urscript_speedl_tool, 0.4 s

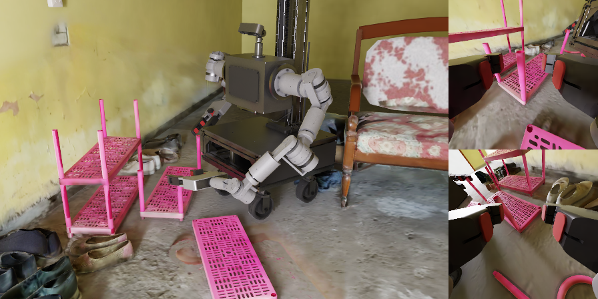R -164 784 2485, -54 53 -66, -62 28 73, 106. L -207 788 1775, -54 26 80, 84 9 54, 106. Camera 1042, 0 34 94, 100 0 0

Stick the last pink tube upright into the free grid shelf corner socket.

speedl(in_tool([-0.055, 0.030, -0.017, 0.06, -0.84, 0.79]), a=5) # right
rq_move(0) # right
speedl(in_tool([0.000, 0.000, 0.000, 0.00, 0.00, 0.00]), a=5) # left
rq_move(0) # left
